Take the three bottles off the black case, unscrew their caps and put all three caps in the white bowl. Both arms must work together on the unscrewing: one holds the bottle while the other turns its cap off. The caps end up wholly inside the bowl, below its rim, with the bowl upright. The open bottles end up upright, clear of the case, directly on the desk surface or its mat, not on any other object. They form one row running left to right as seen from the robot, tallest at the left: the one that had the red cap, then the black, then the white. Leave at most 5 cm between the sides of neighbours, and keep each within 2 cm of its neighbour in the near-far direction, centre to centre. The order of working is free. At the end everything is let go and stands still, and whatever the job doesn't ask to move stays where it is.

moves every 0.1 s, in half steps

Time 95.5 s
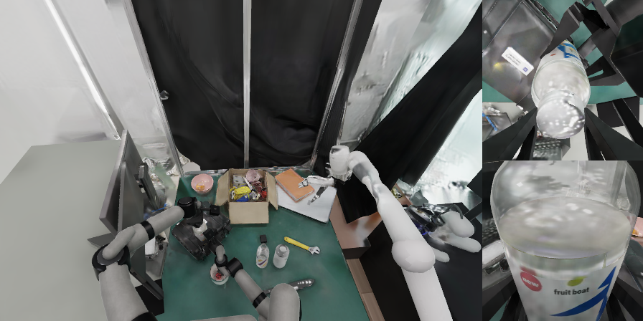C546 R438768380429515569570500572064e529753281 L440743378500600500516500401039e404661305

L504498500502442500490
L502492500500484500490
L500472498
L500450498
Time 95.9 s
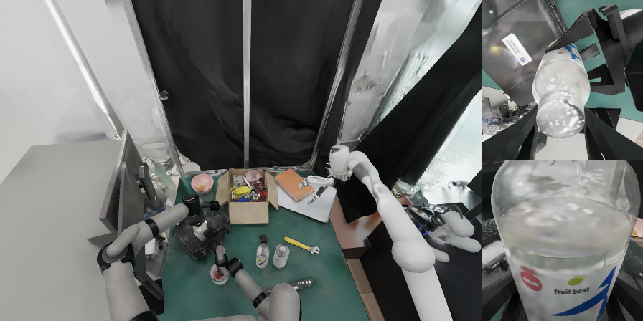C546 R439768380429514569570499572064e529753281 L440741378499600500532500405039e406662306

L500458498
R500510498 L502478500
R502510500 L500496496
R504510500 L500500496
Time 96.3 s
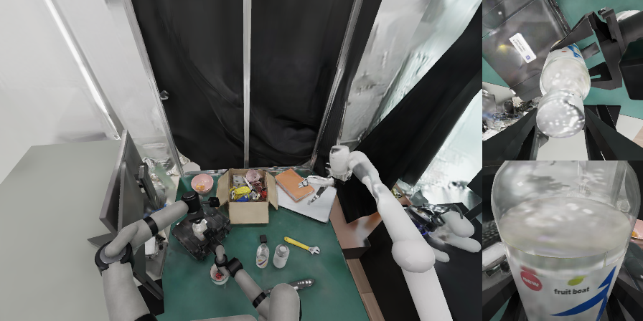C546 R438767380429514569570500572064e529753281 L440736379499600501532502405039e407659305

R504510500 L500500496
R502508500 L502500496
R502508500
R502506500
hold
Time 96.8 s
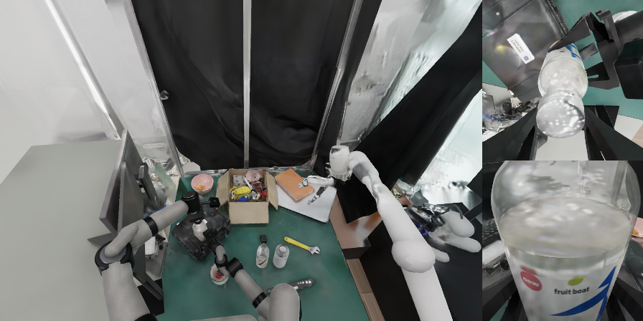C546 R438768380429515569569500572064e529753281 L441736378499600501532501405039e407659305

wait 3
R528492505
R553484511
R575472517
R573472515
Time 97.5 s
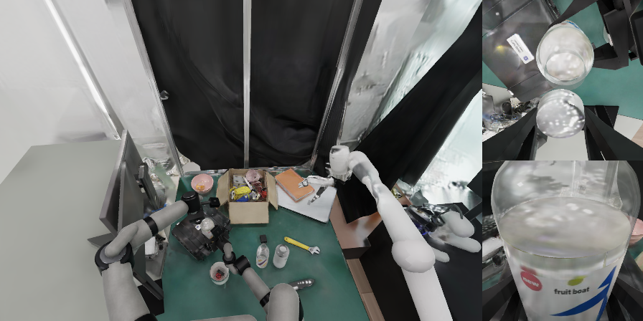C546 R449766382429516569570499572064e535752280 L441736378500600501532501405039e407659305

R566472508
R546478506
R547480509
R557478510
